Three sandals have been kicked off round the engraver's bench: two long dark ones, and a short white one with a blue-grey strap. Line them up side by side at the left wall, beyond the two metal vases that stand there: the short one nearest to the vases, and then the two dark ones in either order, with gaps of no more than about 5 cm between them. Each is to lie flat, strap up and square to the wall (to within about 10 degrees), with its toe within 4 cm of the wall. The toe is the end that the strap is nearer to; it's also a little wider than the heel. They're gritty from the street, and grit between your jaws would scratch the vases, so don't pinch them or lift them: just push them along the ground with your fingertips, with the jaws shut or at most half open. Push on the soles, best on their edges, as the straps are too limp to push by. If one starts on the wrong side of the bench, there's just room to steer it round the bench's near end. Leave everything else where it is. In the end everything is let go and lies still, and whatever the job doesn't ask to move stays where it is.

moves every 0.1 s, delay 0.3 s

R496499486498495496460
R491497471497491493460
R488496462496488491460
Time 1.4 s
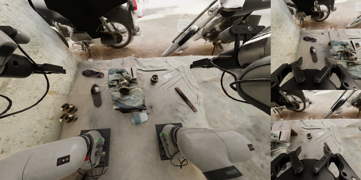C566 R590579321498586551600500504089e585536167 L409582309497587548600500506089e441534160

R485493455497487489465
R483492451497486488475
R483493450497486488486
R482496450497486488500
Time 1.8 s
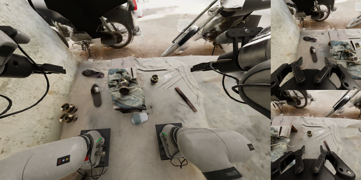C566 R588579315499588547599495511059e586539165 L409582309497587548600500506089e441534160

R482498450497486487500
R482499451496486487500
R481500452496486487500
R480501452496486488500
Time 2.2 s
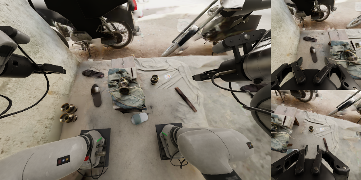C566 R583577301503590543596485524040e589550158 L409582309497587548600500506089e441534160

R478501452496486488500
R484500465498489492500
R482501465497489492500e527525499
R481503462496488492500e530522502
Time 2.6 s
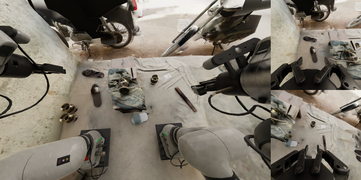C566 R577577288510592538589475538040e594560154 L409582309497587548600500506089e441534160

R476504457495487491500
R481501466497490493500
R481502465497490493500
R480505463496489492500e533509510
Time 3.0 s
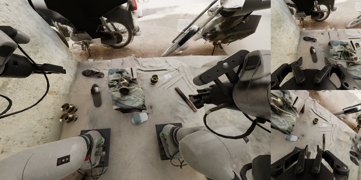C566 R572579278515592536582468548040e601567154 L409582309497587548600500506089e441534160

R477508458496488490500e539505514
R482506467497490493500
R481509466497490493500
R480513465496490493500
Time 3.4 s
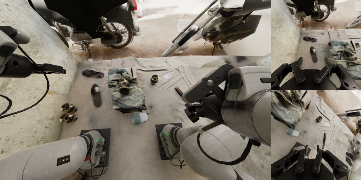C566 R566581269519592534573464557040e608570156 L409582309497587548600500506089e441534160

R478516461496489491500e536493522
R483512469498492493500e534489523
R483516470497491493500
R482522468496490492500
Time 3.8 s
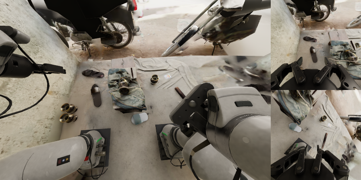C566 R560584260522592533562460567040e618570160 L409582309497587548600500506089e441534160

R480528466495489490500e530477529
R485523474497492492500e524477526
R487527475497492492500
R485531475497490492500
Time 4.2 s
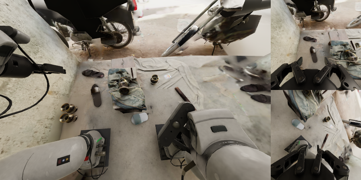C566 R554589251525590535551457574040e627568166 L409582309497587548600500506089e441534160

R483537473497489491500
R486530481498491493500e510477520
R486532484499491493500e507475519
R485536484498490493500
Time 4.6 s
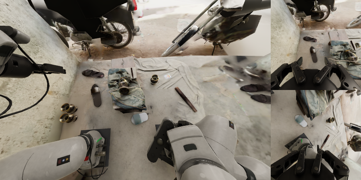C566 R549597243529589535539456581040e633564172 L409582309497587548600500506089e441534160

R483542481498488492500
R487534485499491493500
R488535487499490493500
R487539488498489493500
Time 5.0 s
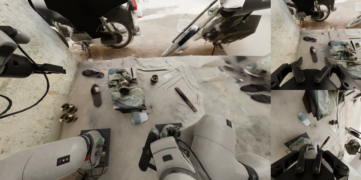C566 R545606238532587537527455585040e634558176 L409582309497587548600500506089e441534160

R486545487497487492500
R491535491498490493500
R492537493497488492500
R490540494496487492500
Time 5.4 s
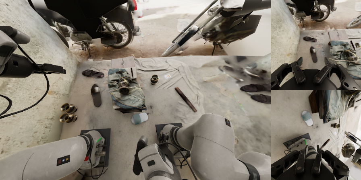C566 R541616234533585540514454588040e633551179 L409582309497587548600500506089e441534160

R489545494496485491500e474472501
R490549497496484490500e466469499
R491550500495484489500
R491546502495486490500
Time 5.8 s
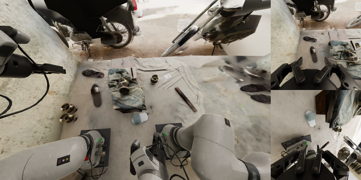C566 R538627232534584543500455589040e628544180 L409582309497587548600500506089e441534160

R492546506494485489500
R492547508493484489500
R494542507493487490500
R496542511492486489500
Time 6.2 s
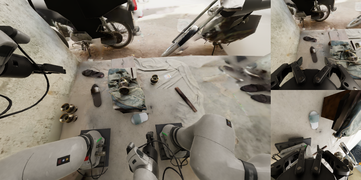C566 R535640233534581547481457588040e619536180 L409582309497587548600500506089e441534160

R496543515492484488500
R497536514493486490500
R498536518493485489500
R498536521492484489500e436490502
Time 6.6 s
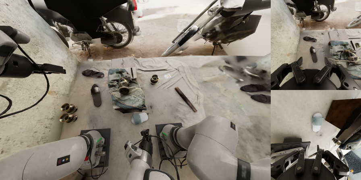C566 R533652236535580549463464586040e604529179 L409582309497587548600500506089e441534160

R499530519493486491500e447495501
R500530523493485490500
R500531527493483490500
R500526524495485492500
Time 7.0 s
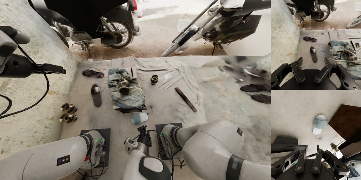C566 R532663242535580549447474581040e586525178 L409582309497587548600500506089e441534160

R502526527494485491500
R502527530494482490500
R502523525495485492500
R503523530496484491500
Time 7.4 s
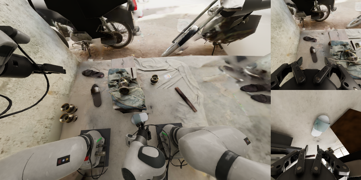C566 R532671250535579550433483573040e570526178 L409582309497587548600500506089e441534160

R503523533496482491500
R503519531498484492500
R504517532499485492500
R504515530500486493500
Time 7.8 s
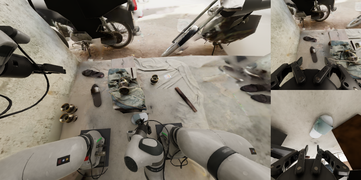C566 R533679256534579550422494562040e557528180 L409582309497587548600500506089e441534160

R503514528500486493500
R502510522501489495500
R502510518501493497500
R501510515501496498500
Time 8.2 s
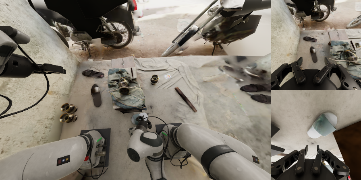C566 R534684264532579552414502551040e546533181 L409582309497587548600500506089e441534160

R501511513501497499500
R500511513
R499511512
R498511512
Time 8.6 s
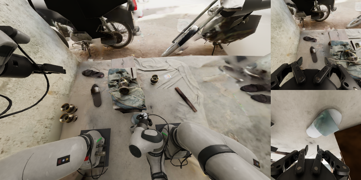C566 R535686268532578554411505545040e540537181 L409582309497587548600500506089e441534160

R497511511
R496509510
R495507508
R495505506
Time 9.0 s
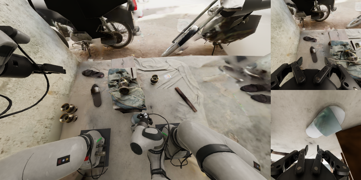C566 R537688270532578554411505545040e537539181 L409582309497587548600500506089e441534160

R495504505
R495504504
R495504504
R495504504
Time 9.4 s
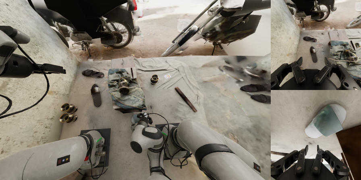C566 R537689271532578555411505545040e534541182 L409582309497587548600500506089e441534160

R496503504
R498502504
R499501503
hold
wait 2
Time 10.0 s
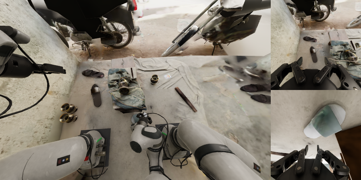C566 R536690272531577555410505544040e534542181 L409582309497587548600500506089e441534160

hold
Re505508489
Re511516477
Re517523467
Re523529459
Re528533456
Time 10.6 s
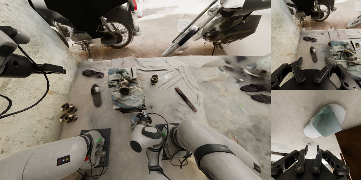C566 R536690272531578555410505544040e534543180 L409582309497587548600500506089e441534160

Re532534456
Re534535458
Re535535461
R498500500
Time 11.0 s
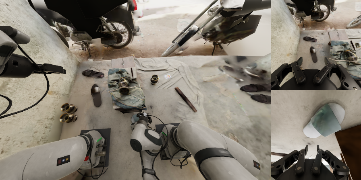C566 R536690273531578554410504544040e538549173 L409582309497587548600500506089e441534160

R496499500
R497499499
R498499498
R498499496
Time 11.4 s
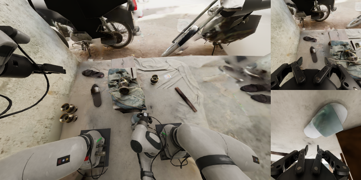C566 R536691273531577556410505543040e544557164 L409582309497587548600500506089e441534160

R499499495
R499499495
R500499495
R500499495
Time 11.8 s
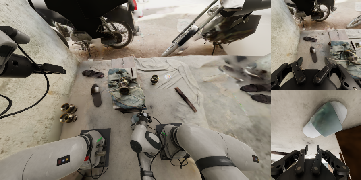C566 R536691273531576557410504542040e545559162 L409582309497587548600500506089e441534160

R500499495
R500499495
R500499495
R499499495
R499499497
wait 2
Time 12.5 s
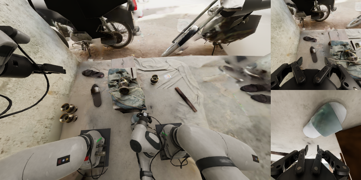C566 R536690273531577556410505544040e546559162 L409582309497587548600500506089e441534160

hold
hold
R507511507500503500500
R513523514500505500500
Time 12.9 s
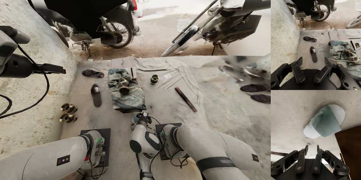C566 R535690272531577555410505544040e547559162 L409582309497587548600500506089e441534160

R518533520500507500500
R515537526501505500500
R510538529501503500500e448545522
R504532520e465538515
R500525511
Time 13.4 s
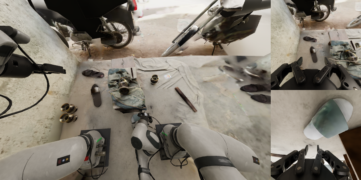C566 R539695274533578553412505548040e541563163 L409582309497587548600500506089e441534160

R496516499
R493510490
R490505482501500501500e518500487
R488501478e523495484
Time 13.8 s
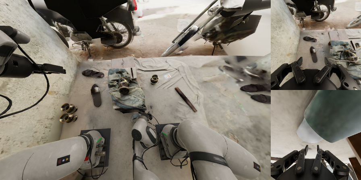C566 R542703280536578552414506551040e531573167 L409582309497587548600500506089e441534160

R492496476499504502500
R497492476498507504500
R501491474495513506500
R503491469492517507500
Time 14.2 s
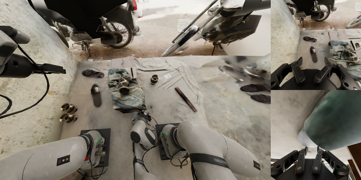C566 R539706276535578552414506550040e534574165 L409582309497587548600500506089e441534160

R501491464490521508500e497455515
R499492461489522510500e496453518
R497494460489523510500
R496495460490523510500
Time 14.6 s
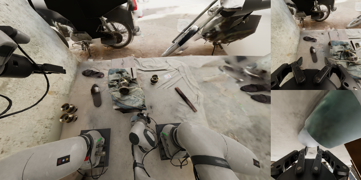C566 R538705271536581546418504558040e537571163 L409582309497587548600500506089e441534160

R492497460491524510500
R488499460492525510500
R484500460493525510500
R479501460494525509500
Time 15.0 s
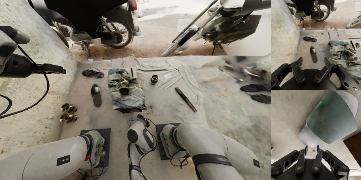C566 R536705262536588532431503572040e537563166 L409582309497587548600500506089e441534160

R474500460495525508500
R469500461496526508500
R470499467497522505500
R472498473498518503500
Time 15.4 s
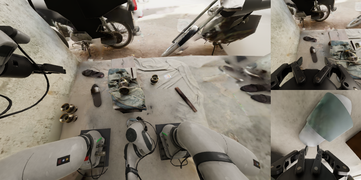C566 R532705253534592520448501585040e536557169 L409582309497587548600500506089e441534160

R484498482499513501500
R494497489499509501500
R513495498499506500500
R526492504499504500500
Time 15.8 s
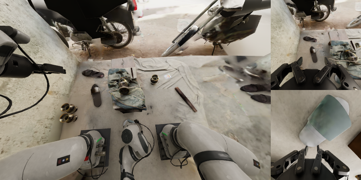C566 R524706244531594511464501593040e537554171 L409582309497587548600500506089e441534160

R528488507499504500500
R525484507
R517470506500508503500
R511457505501514507500
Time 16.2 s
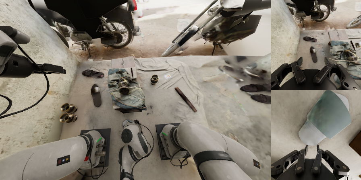C566 R525706244531594510468500595040e537553171 L409582309497587548600500506089e441534160

R504455499502519511500
R503458490503522512500
R500471479502523512500
R496482473503524512500
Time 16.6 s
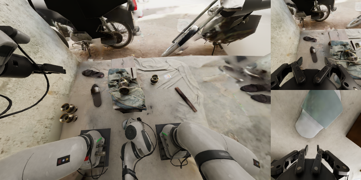C566 R529702248530595510473499596040e538550172 L409582309497587548600500506089e441534160

R492489472503524512500
R490492474504523512500
R490493476504523512500
R491493477504523511500
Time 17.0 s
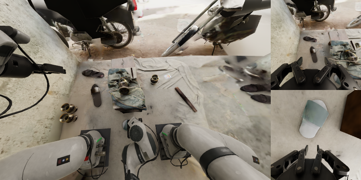C566 R525692243518598506498495600040e546536177 L409582309497587548600500506089e441534160

R491495480503523511500
R489497483502524511500
R487502488501522510500
R486506492501520508500
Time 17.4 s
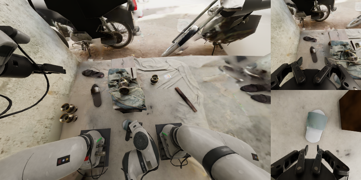C566 R519692235506600505520494598040e551533177 L409582309497587548600500506089e441534160

R488507497502516506500
R494509503503511503500
R499511507504507501500
R502512509504505499500
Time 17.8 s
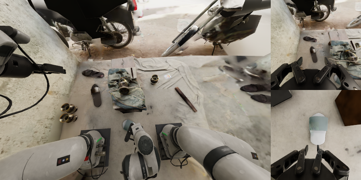C566 R515692229496600503539499592040e553533176 L409582309497587548600500506089e441534160

R503513509503504498500
R503514508502503498500
R503514507502503498500
R504512507502503498500
